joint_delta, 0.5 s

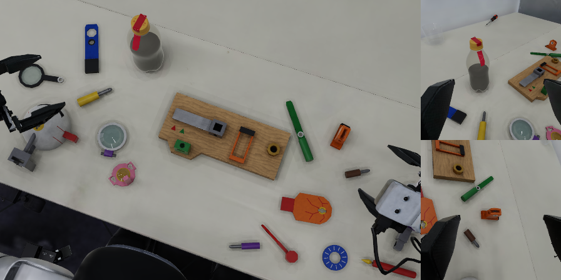R joints -23 -63 -10 22 18 -15 80, 312 -249 163, 49 68 -55, 84 -21 50, 75. L joints -2 59 41 -1 -39 32 -71, 278 272 198, 72 -66 -21, -67 -74 1, 82. Camera 84 -55 941, 24 8 -97, 31 -95 0

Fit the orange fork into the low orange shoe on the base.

R357497664603373303480476
